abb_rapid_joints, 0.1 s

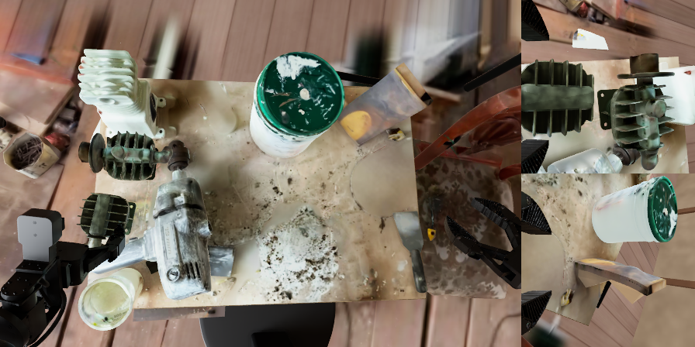R joints -102 -128 128 -150 -54 24 4, 317 -283 238, 71 38 -60, 51 -86 5, 64. L joints -18 110 -70 -122 90 -2 10, 307 463 120, 54 -7 -84, -13 -99 0, 105. Camera 288 199 859, 17 -12 -98, -1 -99 12
T_ROB_R: MoveAbsJ [-102.2,-128.3,128.2,-149.9,-54.3,24.4,3.5], vmax, fine, tool0;
T_ROB_R: g_MoveTo 64.3;
T_ROB_L: MoveAbsJ [-17.5,110.3,-70.1,-122.5,90.1,-1.9,9.9], vmax, fine, tool0;
T_ROB_L: g_MoveTo 105.2;

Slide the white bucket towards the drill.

T_ROB_R: MoveAbsJ [-102.5,-121.2,131.8,-147.3,-52.8,20.7,0.2], vmax, fine, tool0;
T_ROB_R: g_MoveTo 62.7;
T_ROB_L: MoveAbsJ [-19.0,116.7,-70.9,-125.1,91.2,-3.7,6.2], vmax, fine, tool0;
